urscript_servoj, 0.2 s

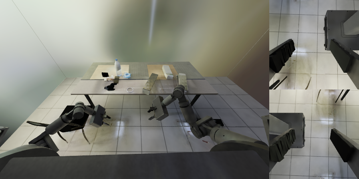R joints 129 -77 -105 -96 45 114 -40, 426 -127 207, 0 50 -87, 100 0 0, 62. L joints 66 62 -50 -105 -49 85 28, 437 243 96, 0 -50 -86, -100 0 0, 62. Torso joints 174. Base. Camera 60 -2 871, 71 -1 -70, -2 -100 -1
servoj([2.2587, -1.3491, -1.8406, -1.6811, 0.7900, 1.9968, -0.7045]) # right
rq_move(90) # right
servoj([1.1462, 1.0809, -0.8745, -1.8409, -0.8489, 1.4749, 0.4881]) # left
rq_move(90) # left
set_torso([0.174])
set_base([0.000, 0.000, 0.0000])

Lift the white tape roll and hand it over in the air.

rq_move(94) # right
rq_move(89) # left
set_base([0.010, -0.003, 0.0000])
